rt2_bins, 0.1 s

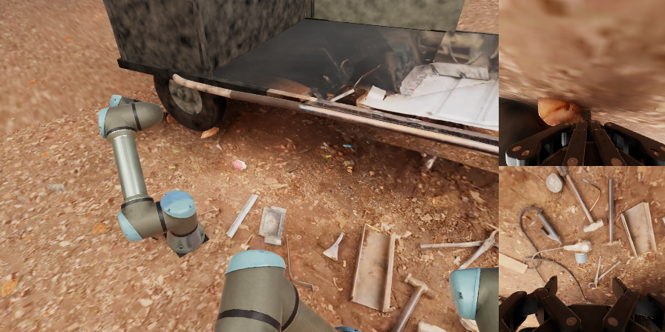R 376 -470 423, 49 -2 -87, 3 100 -1, 88. L 335 1191 20, 82 -7 -57, -5 98 -19, 0. Camera -256 -338 1103, 45 57 -69, 79 -62 0

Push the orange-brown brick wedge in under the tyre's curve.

0 128 128 128 128 128 128 0 129 127 128 128 128 128 255
